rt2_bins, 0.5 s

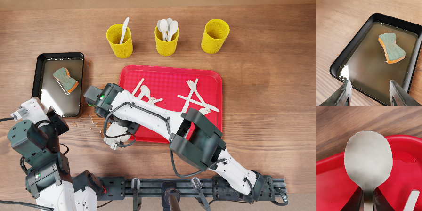R 207 129 42, -10 -8 -99, 47 88 -12, 10. L 232 377 162, 76 40 -52, 47 -88 0, 42. Camera 55 30 790, 29 0 -96, -2 -100 -1

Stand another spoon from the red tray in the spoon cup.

0 125 129 137 129 134 128 255 128 128 128 128 128 128 145
